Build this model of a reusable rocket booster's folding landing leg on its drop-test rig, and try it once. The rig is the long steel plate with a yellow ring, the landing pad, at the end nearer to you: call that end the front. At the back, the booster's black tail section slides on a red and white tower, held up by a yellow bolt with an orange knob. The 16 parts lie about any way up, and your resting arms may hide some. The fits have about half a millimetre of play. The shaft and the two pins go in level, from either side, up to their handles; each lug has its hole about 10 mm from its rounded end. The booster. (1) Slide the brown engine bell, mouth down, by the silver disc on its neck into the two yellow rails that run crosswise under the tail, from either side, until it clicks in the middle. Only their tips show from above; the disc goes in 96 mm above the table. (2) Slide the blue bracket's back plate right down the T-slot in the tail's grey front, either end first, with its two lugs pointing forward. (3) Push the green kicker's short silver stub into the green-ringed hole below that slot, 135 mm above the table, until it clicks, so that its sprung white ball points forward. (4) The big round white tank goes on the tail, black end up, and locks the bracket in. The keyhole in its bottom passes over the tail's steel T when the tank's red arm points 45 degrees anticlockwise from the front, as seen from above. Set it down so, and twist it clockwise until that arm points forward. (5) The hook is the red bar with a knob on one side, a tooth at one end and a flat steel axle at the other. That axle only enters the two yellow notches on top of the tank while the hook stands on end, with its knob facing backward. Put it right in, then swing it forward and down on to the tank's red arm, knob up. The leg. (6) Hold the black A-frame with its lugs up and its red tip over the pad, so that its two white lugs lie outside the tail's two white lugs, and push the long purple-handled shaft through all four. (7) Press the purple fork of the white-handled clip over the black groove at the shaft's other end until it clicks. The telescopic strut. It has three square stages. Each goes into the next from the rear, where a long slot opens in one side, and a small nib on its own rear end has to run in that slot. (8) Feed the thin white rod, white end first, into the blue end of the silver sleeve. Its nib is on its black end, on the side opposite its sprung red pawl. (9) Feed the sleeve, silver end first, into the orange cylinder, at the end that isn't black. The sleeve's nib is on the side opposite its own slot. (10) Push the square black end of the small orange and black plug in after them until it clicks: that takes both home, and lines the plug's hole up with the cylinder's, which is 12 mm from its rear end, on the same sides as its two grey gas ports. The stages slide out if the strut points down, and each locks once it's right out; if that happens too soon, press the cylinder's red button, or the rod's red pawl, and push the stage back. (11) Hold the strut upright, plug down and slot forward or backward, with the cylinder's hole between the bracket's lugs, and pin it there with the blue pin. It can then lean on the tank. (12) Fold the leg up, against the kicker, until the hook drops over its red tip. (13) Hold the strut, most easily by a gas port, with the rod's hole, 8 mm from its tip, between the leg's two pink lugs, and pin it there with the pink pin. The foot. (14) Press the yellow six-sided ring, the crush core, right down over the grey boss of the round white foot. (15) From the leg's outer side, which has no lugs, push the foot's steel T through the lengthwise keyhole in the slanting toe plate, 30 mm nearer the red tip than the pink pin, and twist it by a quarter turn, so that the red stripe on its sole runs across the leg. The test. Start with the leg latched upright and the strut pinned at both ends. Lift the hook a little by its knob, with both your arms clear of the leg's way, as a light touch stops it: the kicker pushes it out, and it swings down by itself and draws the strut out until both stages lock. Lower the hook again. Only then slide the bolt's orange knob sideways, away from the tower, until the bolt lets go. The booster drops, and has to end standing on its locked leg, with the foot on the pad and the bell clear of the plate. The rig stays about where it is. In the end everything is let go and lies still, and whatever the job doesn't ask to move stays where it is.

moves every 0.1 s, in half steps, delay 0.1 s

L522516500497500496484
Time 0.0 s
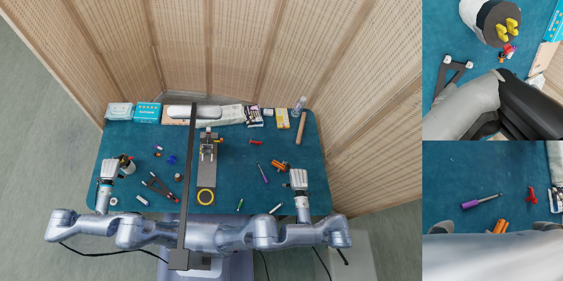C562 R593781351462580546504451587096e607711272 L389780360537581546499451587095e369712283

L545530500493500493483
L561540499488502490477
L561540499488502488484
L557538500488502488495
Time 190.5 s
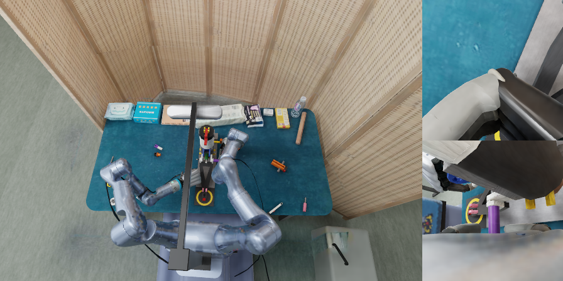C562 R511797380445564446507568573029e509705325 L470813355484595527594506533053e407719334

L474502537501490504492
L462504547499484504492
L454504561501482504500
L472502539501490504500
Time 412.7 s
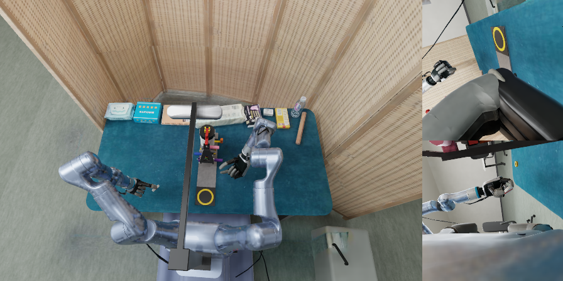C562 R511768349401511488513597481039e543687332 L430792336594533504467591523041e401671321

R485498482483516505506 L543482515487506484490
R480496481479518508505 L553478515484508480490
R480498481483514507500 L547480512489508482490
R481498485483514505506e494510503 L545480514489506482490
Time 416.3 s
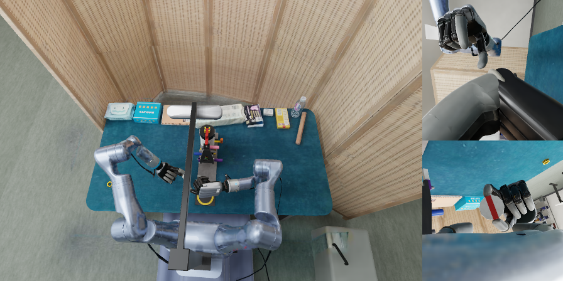C562 R479766337433548556427469439049e551716334 L467776347598488486511599495041e417684335

R497504507479510508500
R491508508490504504500
R490508510496502503500
R492508510496502503500e511510496
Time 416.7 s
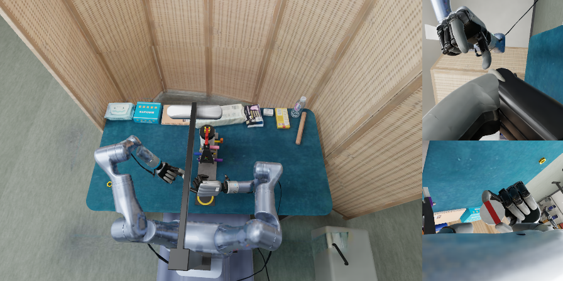C562 R478767338433553553426458448049e552720333 L467776347598488486511599495041e417684335

R492508510496502501500e511508496
R491508508496502501500
R493506507
R497502505
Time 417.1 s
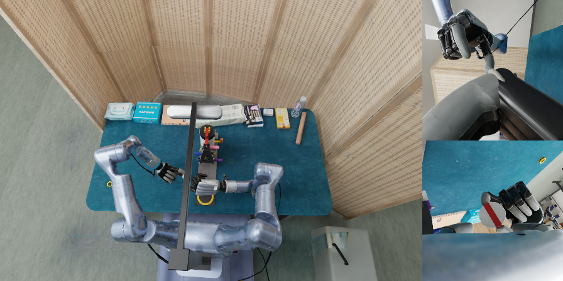C562 R476769339433554552426455450050e553722332 L467776347598488486511599495041e417684335

hold
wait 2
R488510510
R479518518498500498500
R482514513
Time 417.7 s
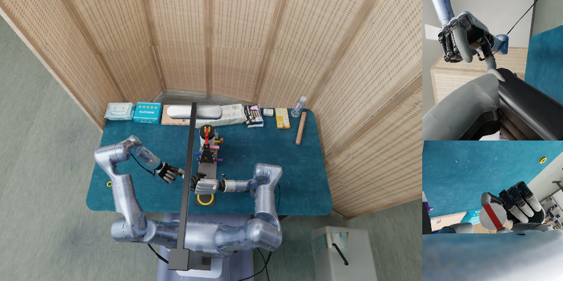C562 R474771341434555551425455451050e552723332 L467776347598488486511599495041e417684335

R484510511
R484510511500498500500
R486510511500498498500
R487508508
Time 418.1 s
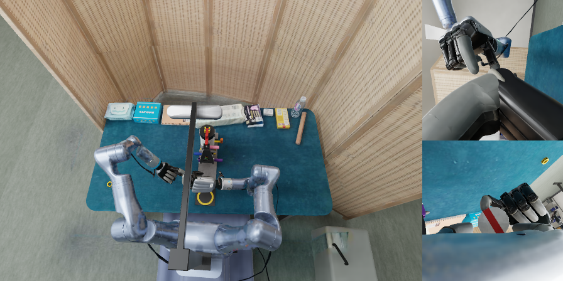C562 R471773344434555550425456450050e550726332 L467776347598488486511599495041e417684335

R489508508
R489506508
R489506506
R491506506
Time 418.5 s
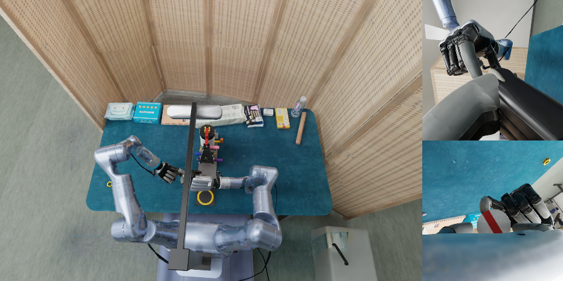C562 R470774345434555550425456450050e549727331 L467776347598488486511599495041e417684335

R494504503500498500460
R498502502500498500460
R500500500500500500463
R500500498500500500463
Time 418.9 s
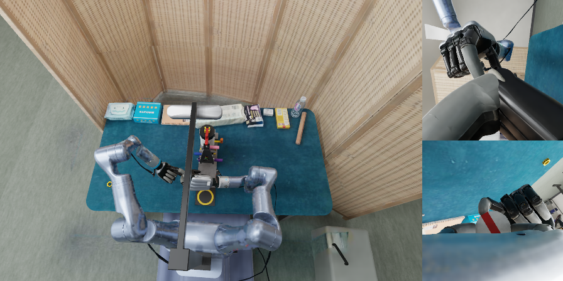C562 R469775346433556550426456450041e548727331 L467776347598488486511599495041e417684335

R500500498500500500463
hold
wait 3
L500500500500500500528
L500500500500500500528
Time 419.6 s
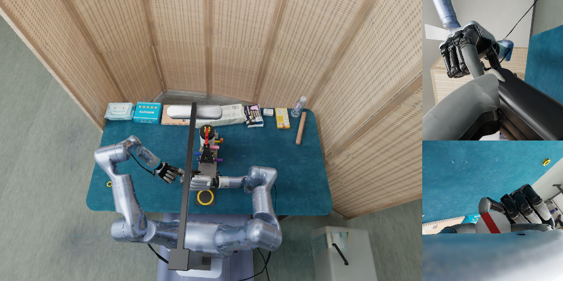C562 R469775345433556550426456450041e548727331 L467776347598488486511599495041e417684335

L500500500500500500520
L500500500500500500506
hold
hold
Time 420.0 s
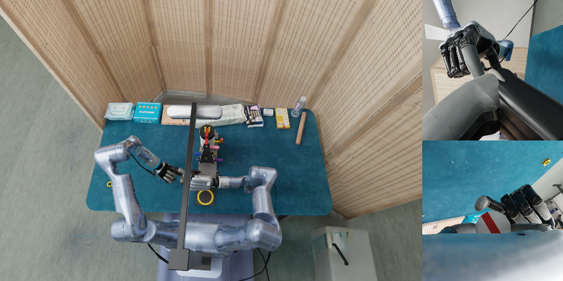C562 R469775345433556550426456450041e548727331 L467776347598488486511599495057e417685335

hold
L486502502
L474504505
L472504505
L484502503
L486502502
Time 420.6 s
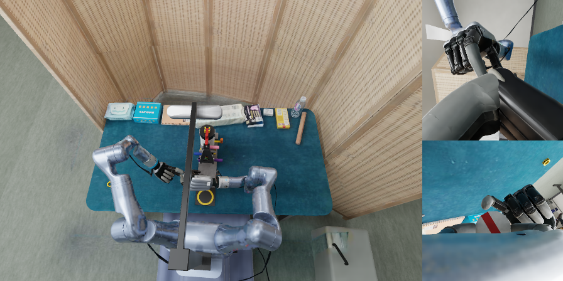C562 R469775345433556550426456450041e548727331 L464776347598488486512599495057e415686335

L484504503
L482504503
L482504501
L482504501
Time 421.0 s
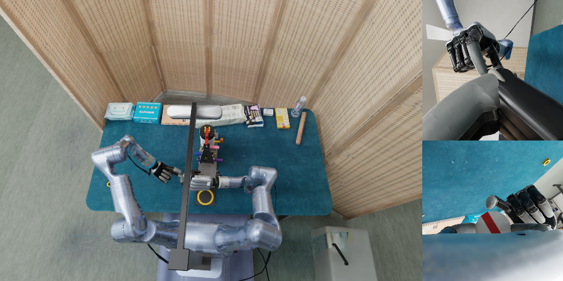C562 R469775345433556550426456450041e548727331 L461776348598488486512599495057e414687335

L484504501
L490502502
L494502501
hold
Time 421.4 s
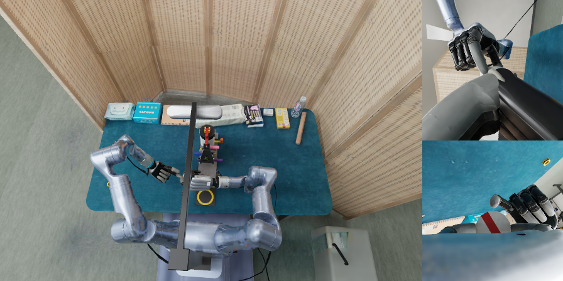C562 R469775345433556550426456450041e548727331 L459776348598488486512599495057e413687334

hold
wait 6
L480502501507498507500
L460506505512498512500
L452510506518496521500
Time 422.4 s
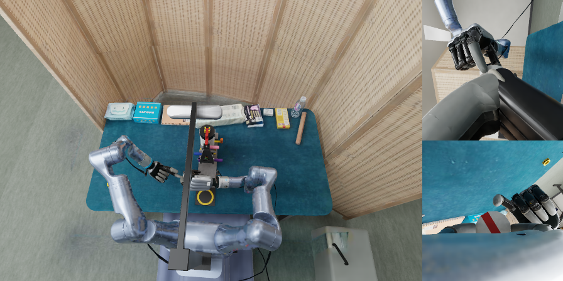C562 R469775345433556550426456450041e548727331 L456777348599491486509600498057e412685333

L454510506523496526500
L450514503523498528500
L445518500523498528500
L439522501521498529496
